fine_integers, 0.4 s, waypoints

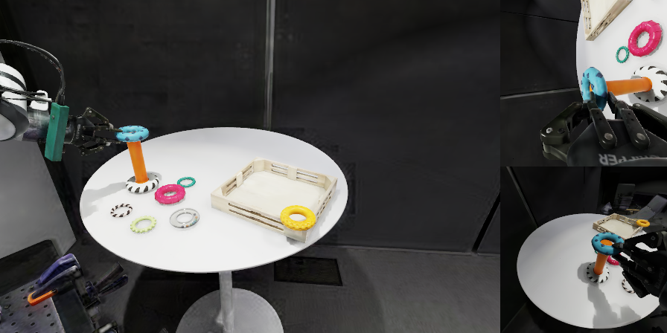R 438 350 198, 92 -8 -39, -39 2 -92, 28. Camera 189 -478 520, 61 63 -48, 72 -69 0
43797,35021,19754,-14522,15636,-10536,2789

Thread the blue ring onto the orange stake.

44128,35506,15707,-14490,15404,-10422,0
